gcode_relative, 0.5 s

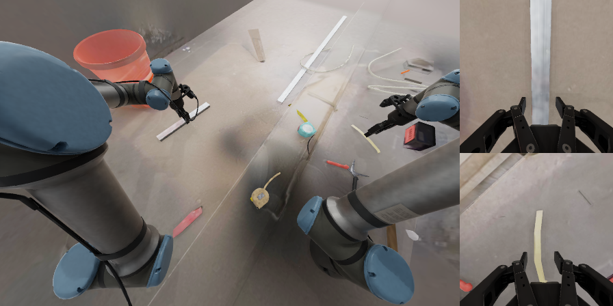R 527 -743 22, 0 0 -100, 32 -95 0, 58. L 640 285 -6, 0 0 -100, -70 -72 0, 65. Camera 123 1 620, 43 1 -90, 1 -100 -1

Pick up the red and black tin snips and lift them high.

T2 G91 G1 X-0.6 Y0.4 Z12.8
